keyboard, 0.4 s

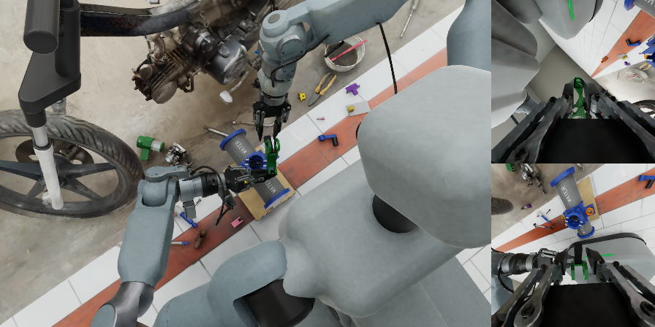R 56 982 327, -7 89 -46, 97 17 19, 37. L 66 1018 235, 97 18 19, -26 71 65, 17. Camera 1376, 0 97 25, 100 0 0

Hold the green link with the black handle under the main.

R> f7 s3 x12 L> x17
